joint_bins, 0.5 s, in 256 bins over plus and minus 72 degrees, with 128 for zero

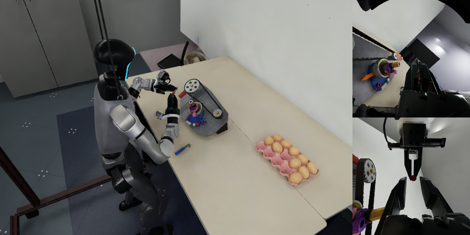R joints -43 -36 64 1 -67 17 -53, 259 41 170, 31 77 56, -66 -25 71, 26. L joints -23 6 30 -28 -72 69 -19, 279 63 196, 59 -76 27, -66 -27 70, 5. Camera -68 -805 863, 28 68 -67, 93 -38 0

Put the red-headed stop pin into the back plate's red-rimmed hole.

128 129 128 128 128 128 129 80 128 128 128 128 128 128 128 0
